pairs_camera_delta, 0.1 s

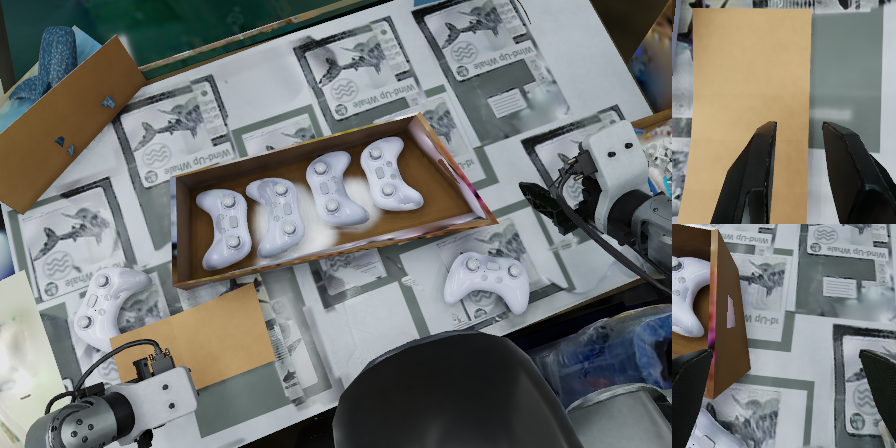R 264 -61 640, -35 -45 82, 89 -42 15, 80. L -186 203 671, 46 -2 89, 35 92 -16, 26. Camera 771, 0 -27 -96

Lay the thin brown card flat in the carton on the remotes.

R: position x=+0 y=+0 z=+0 rotation rx=+0.0 ry=-0.1 rz=+0.1 grip=+1 | L: position x=+3 y=+17 z=+28 rotation rx=-2.5 ry=+1.1 rz=+0.1 grip=+2
